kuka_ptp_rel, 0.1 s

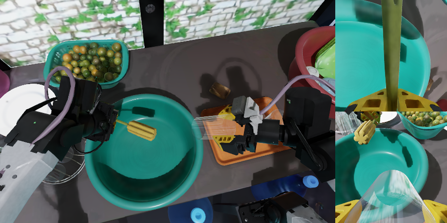R joints 6 54 46 -33 -46 -28, 246 -163 239, 45 78 -44, 85 -52 -5, 61. L joints -27 92 81 -49 4 -86, 354 118 188, 42 -28 -86, 74 -44 50, 6. Camera 103 9 700, 42 -9 -90, -21 -98 0

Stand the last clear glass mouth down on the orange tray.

R: PTP_REL {A1 -0.55, A2 2.83, A3 2.77, A4 -4.47, A5 1.11, A6 -4.06}
R: GRIP(50.4)
L: PTP_REL {A1 -2.85, A2 -0.05, A3 -0.67, A4 -0.32, A5 -2.62, A6 -1.76}
L: GRIP(0.0)
